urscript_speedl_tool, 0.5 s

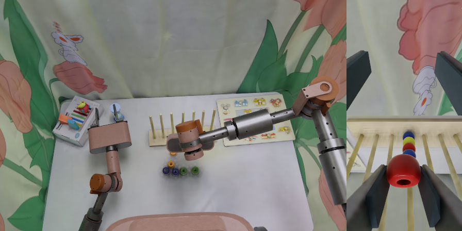R 27 996 449, -3 82 57, -100 0 -6, 27. L -277 996 555, -22 0 98, -98 0 -22, 59. Camera 1171, -2 88 47, 100 2 0

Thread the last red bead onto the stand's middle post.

speedl(in_tool([-0.146, 0.005, -0.078, -0.02, 0.00, -0.01]), a=5) # right
rq_move(255) # right
speedl(in_tool([0.000, 0.000, 0.000, 0.00, 0.00, 0.00]), a=5) # left
rq_move(60) # left
